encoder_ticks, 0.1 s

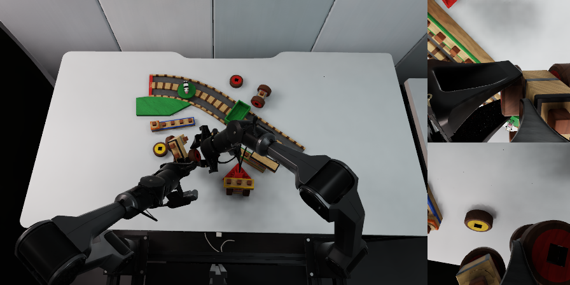R joints 44 121 -83 40 43 89, 286 100 104, -4 56 -83, -96 -24 -12, 51. L joints -41 79 -26 68 7 57, 256 143 117, 62 -26 -74, -16 88 -45, 31. Camera -5 37 954, 37 1 -93, 2 -100 0
2546,3424,1105,2500,2536,3064,51,1578,2949,1755,2825,2124,2701,31

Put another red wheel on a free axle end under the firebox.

2545,3424,1105,2500,2536,3064,40,1578,2949,1755,2824,2124,2704,15
